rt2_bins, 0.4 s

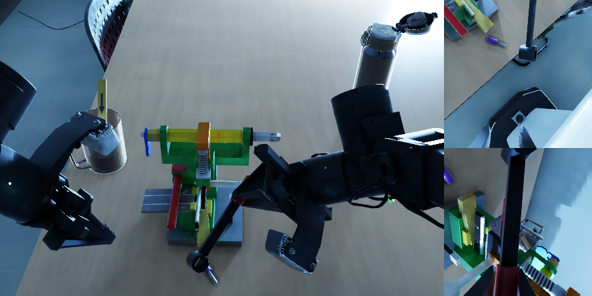R 360 -53 156, 22 82 -53, -15 57 81, 17. L 262 108 196, 20 -56 -80, -67 -67 30, 22. Camera -58 -41 600, 75 3 -65, 5 -100 0

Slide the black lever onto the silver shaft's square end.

0 110 161 141 130 97 154 255 128 128 128 128 128 128 193
